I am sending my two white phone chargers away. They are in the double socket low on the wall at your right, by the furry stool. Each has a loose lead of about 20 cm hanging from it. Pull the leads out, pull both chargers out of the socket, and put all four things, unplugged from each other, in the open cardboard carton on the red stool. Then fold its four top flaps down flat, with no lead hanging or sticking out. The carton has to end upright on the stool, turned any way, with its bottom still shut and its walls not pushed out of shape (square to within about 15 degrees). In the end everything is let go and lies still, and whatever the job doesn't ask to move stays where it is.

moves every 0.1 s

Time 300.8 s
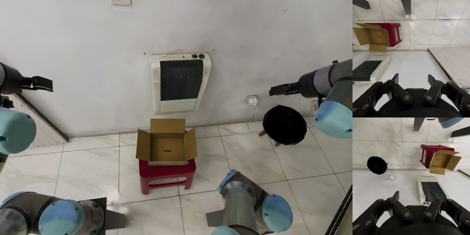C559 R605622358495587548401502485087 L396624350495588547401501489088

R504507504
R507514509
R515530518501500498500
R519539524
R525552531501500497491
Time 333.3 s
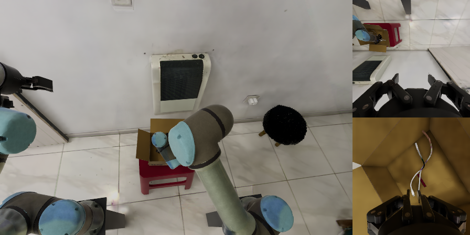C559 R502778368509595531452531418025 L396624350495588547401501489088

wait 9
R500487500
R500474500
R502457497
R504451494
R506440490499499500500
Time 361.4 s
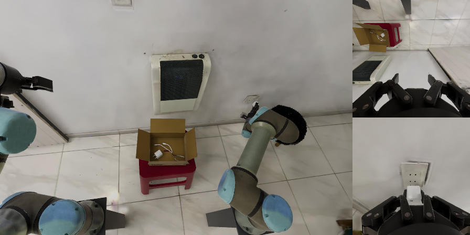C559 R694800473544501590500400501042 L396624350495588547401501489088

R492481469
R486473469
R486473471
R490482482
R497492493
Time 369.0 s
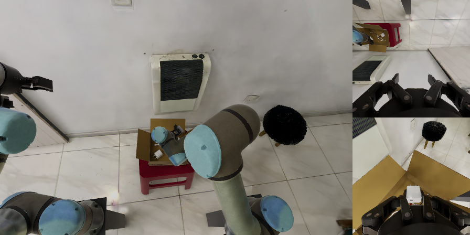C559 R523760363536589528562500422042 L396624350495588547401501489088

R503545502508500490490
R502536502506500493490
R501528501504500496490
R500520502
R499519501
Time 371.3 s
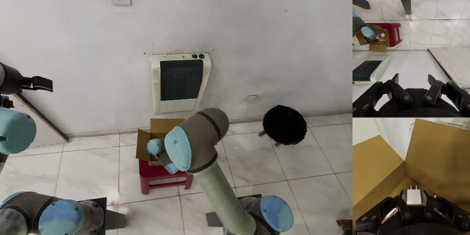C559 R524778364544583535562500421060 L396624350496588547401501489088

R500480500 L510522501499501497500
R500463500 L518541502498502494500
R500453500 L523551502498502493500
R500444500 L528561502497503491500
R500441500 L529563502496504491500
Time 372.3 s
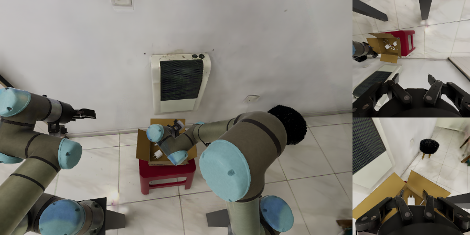C559 R527735363543583535562500421059 L419674352522590538403525497087

R520478498497500511489 L525543502497503493483
R522489497495500517477 L523535502498502494465
R524491497496500518488 L523534502498502495480
R528495496495500519476 L523533502498502495464
R530497495495500520487 L524533501498502495479
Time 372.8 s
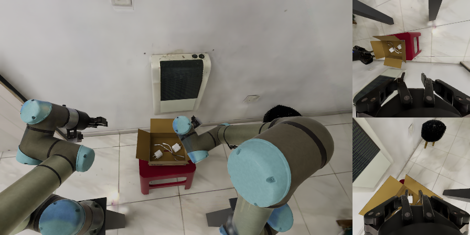C559 R538731362520594528560511421029 L430691353531589534406533500044

R531499495494500522476 L524533501498502495465
R531500495494500522487 L524533501498502495479
R530503496495500521476 L523535502497502495467
R530505496495501521488 L522538501497502494481
R526507496496501519490 L520550501497503493485
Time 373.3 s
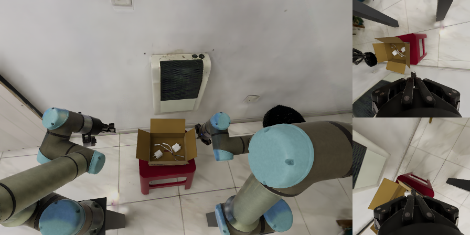C559 R552732360487597519554523419000 L440707354540587530409541501001

R523507497496500517500 L519561500497503492500
R519509497496500515500 L517569500496504491500
R519510497496500515500 L516569500496503491500
R516510496496500513500 L513560501497503492500
R514509497497500511500 L511551500497502494500
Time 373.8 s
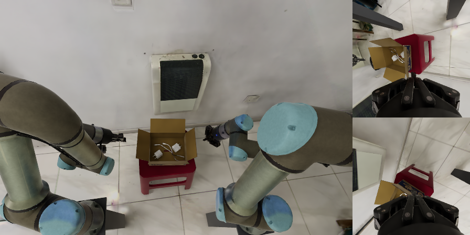C559 R561736359465593513548530417000 L448736354552582523415553503000

R507506498498500506500 L505527500498502496500
R503502499 L502512500
hold
hold
hold
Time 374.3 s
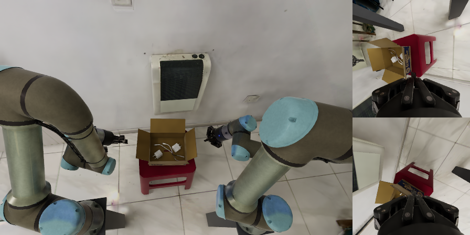C559 R562737359461591512547531417000 L449741354555581521417555504000

hold
R494510501 L508511502
R488521502 L516522503
R481533502 L526534505
R479536504 L529537506
R472521502 L533519504
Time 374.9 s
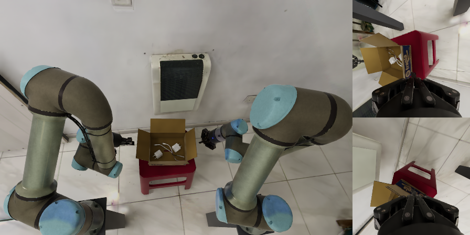C559 R555748359461591512547531417000 L458753356555581521417555504000

R466503501 L535498502
R464488499 L536480501
R466487500 L535478501
R466490499 L536481501
R464494499 L539487501
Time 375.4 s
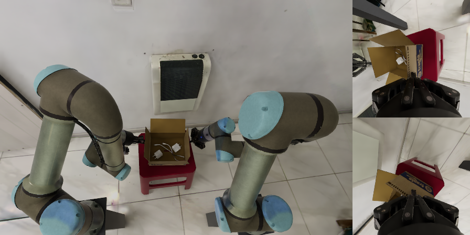C559 R539745359461591512547531417000 L475746357555581521417555504000

R463502499 L541497502
R463509499 L541503502
R466518499 L538514502
R469522499 L535521501
R476528499 L528528501
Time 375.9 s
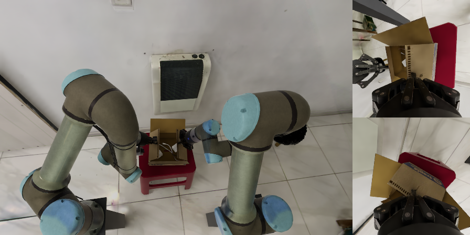C559 R523751358461591512547531417000 L492751358555581521417555504000

R480530499 L522531500
R488526500 L514527500
R492520500 L509522500
R497512500 L504512500
R499508500 L501508500
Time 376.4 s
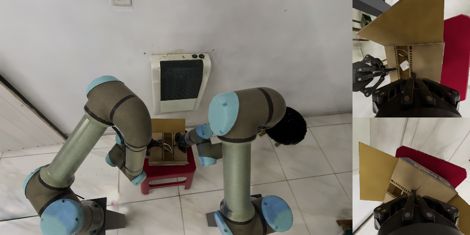C559 R519760358461591512547531417000 L497761358555581521417555504000

R500503500 L500502500
hold
hold
hold
R500486501503501499500 L500486500500499503500
R500472501505501498500 L500472500498499506500
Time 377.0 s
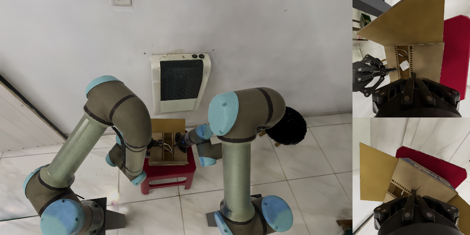C559 R519758358462591514546532417000 L497758358553582521416554503000

R500449500509502497500 L500449500496500510500
R500438499510502497500 L500438501495500512500
R498436484512503496500 L503434517495500514500
R495442469512502496500 L506441533495500514500
R492464448512502496500 L510462556495500514500
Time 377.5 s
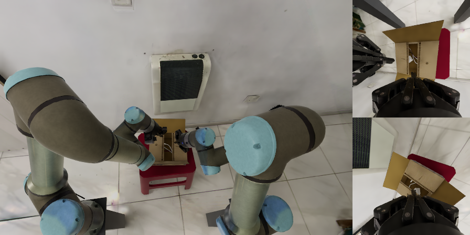C559 R518733351468590531546543422000 L499733366535593514406535499000

R491481441511502497500 L511482566494500515500
R490498433511503496500 L512499573494500515500
R490500432511503496500 L512503573494500515500
R491507436511502496500 L510518568494500515500
R492512441510502497500 L510531564494500515500
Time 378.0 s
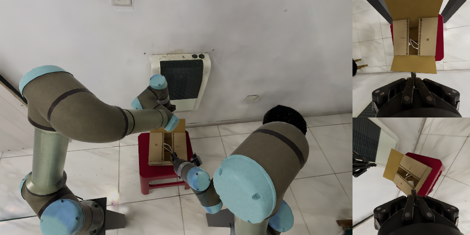C559 R513731322475584548546554429000 L504734398512599505401512497000

R494515453508502497500 L507540549495500513500
R495514462507501498500 L506539539496500511500
R497509481504501498500 L502525520497500506500
R498504492 L500511509499500503500
hold
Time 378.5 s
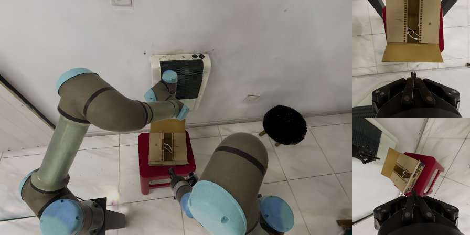C559 R512736310479581555546558433000 L506745411500600500400500497000

hold
hold
hold
R497512507 L501511496
R495524514 L501523494
R492537524499499501500 L501535490
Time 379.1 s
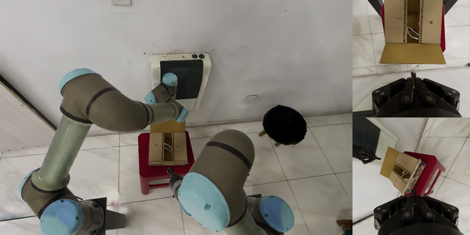C559 R511741313478581555546558433000 L506750409500600501400500497000

R492539527 L501538488
R494522531 L501516478497500499500
R497502531 L501492471494500498500
R499488530 L502474465490500496500
R499489528 L502473465488500495500
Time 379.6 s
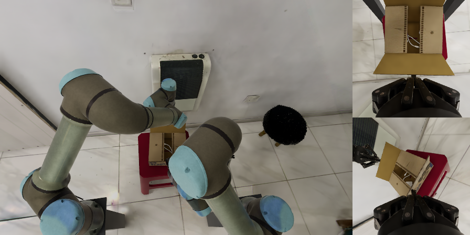C559 R509746327477581554546558433000 L507751398503600492400503496000

R499492528 L502478462486500494500
R499495530 L500482461486500494500
R498502532 L501490458485500494500
R498507533 L501495457484500494500
R499516530 L501507459484500494500
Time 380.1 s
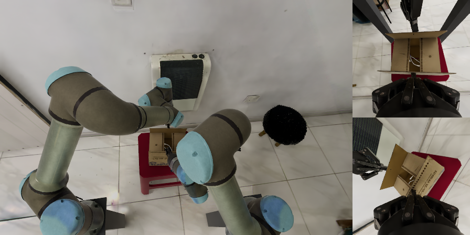C559 R508746341477581554546558433000 L508746379512594469401511495000

R500521527 L501515461484500494500
R500526521 L500527468484500493500
R500527517 L500533472483499493500
R500526510 L499531483487499495500
R500523507 L500526490491500497500
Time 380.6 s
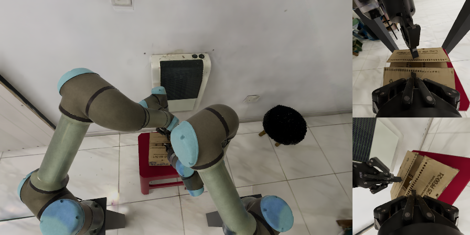C559 R508757349477581554546558433000 L509757366521583448402519490000

R500515503 L500516498496500499500
R500509501 L499510499
R500503500 L499503500
R500502500 L499502500
hold
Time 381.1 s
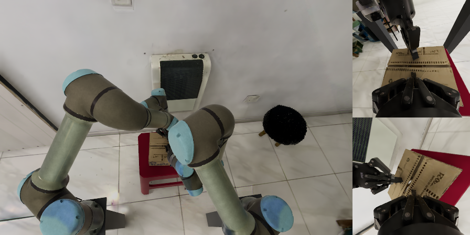C559 R508760349477581554546558433000 L509760366522581446402520490000

hold
hold
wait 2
R500489500 L500488500
R501477500 L499476500
R507466502500500500514 L493465499500500499514
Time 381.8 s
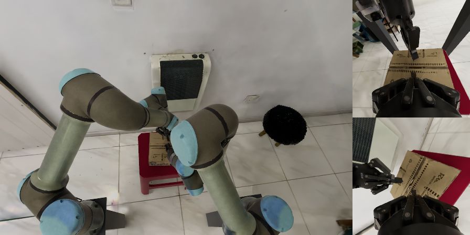C559 R508756349477581554546558433000 L508756366522581446402519490001

R512465505 L488465499
R527466510500500500521 L473466496500501500521
R538468514500500500509 L461467495500501500510
R549470517500501499525 L450469493500500500525
R549470518500500500518 L450469493500500500518
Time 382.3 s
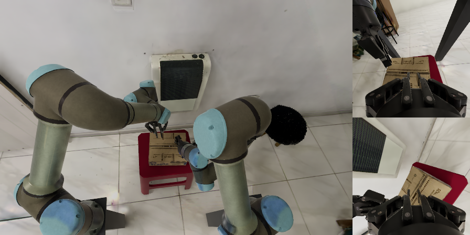C559 R523741355478581554546558433030 L493741363522581445403520490029

R550471518500500500534 L449470493500500500534
R550471518500500500521 L449470493501501500522
R550470518500500500535 L448471493501500500535
R550471518500500500522 L449471493500500500523
R544474516500500500530 L454473494500500500530
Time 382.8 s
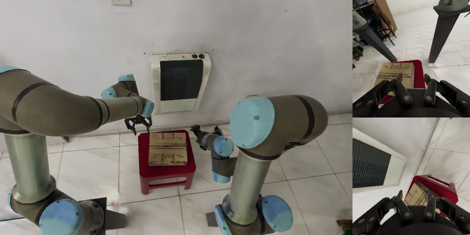C559 R546728364477581554546558433072 L469728360522581445403520490073

R539477513500500500518 L460476494500500500518
R522486507500500500512 L477486496501500500512
R510494503 L490494499
hold
hold
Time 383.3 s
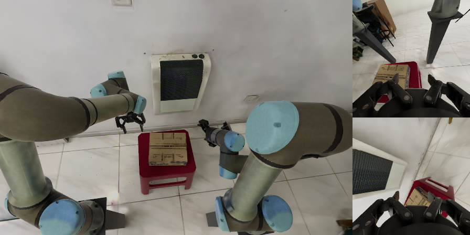C559 R553723366477581554546558433087 L462723359522581446403520489088

hold
hold
hold
hold
hold
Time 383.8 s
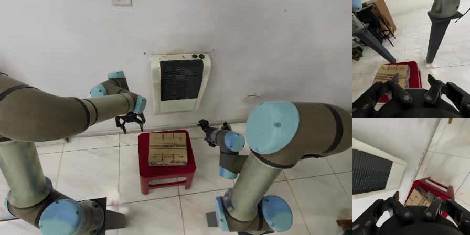C559 R553723366477581554546558433087 L461723359522581446403520490088

hold
hold
hold
hold
hold
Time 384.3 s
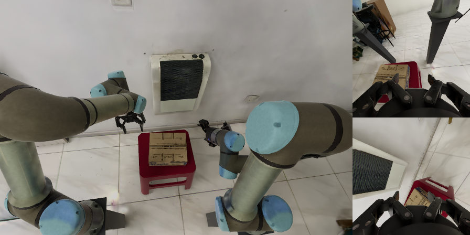C559 R553723366477581554546558433087 L461723359522581446403520490088

done
